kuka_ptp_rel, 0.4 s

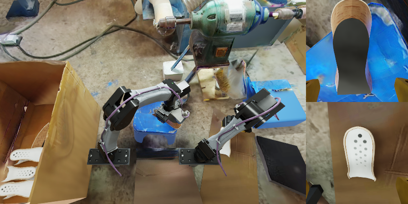R joints -55 118 60 -40 -6 -45, 178 -459 153, 1 18 -98, -19 -97 -18, 93. L joints -55 113 85 -62 2 75, 208 -75 279, -2 -4 -100, -77 64 -1, 79. Camera -182 5 1137, 47 0 -88, 0 -100 0

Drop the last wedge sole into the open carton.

R: GRIP(93.0)
L: PTP_REL {A1 -0.42, A2 2.24, A3 -3.69, A4 5.84, A5 -0.11, A6 -0.19}
L: GRIP(79.6)
